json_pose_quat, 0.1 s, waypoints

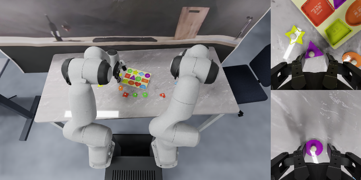R 573 -501 21, 0 0 -100, -96 29 0, 46. L 540 140 20, -1 3 -100, -87 -49 -1, 46. Camera -198 -43 1121, 49 2 -87, -1 -100 -2
{"right": {"position": [0.573, -0.501, 0.021], "rotation": [0.001, 0.597, -0.802, -0.001], "gripper": 0.046}, "left": {"position": [0.540, 0.140, 0.020], "rotation": [0.011, -0.862, 0.507, 0.011], "gripper": 0.046}}

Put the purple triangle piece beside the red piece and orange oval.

{"right": {"position": [0.572, -0.501, 0.026], "rotation": [0.003, 0.601, -0.799, 0.000]}, "left": {"position": [0.551, 0.132, 0.025], "rotation": [-0.001, -0.864, 0.503, 0.001]}}
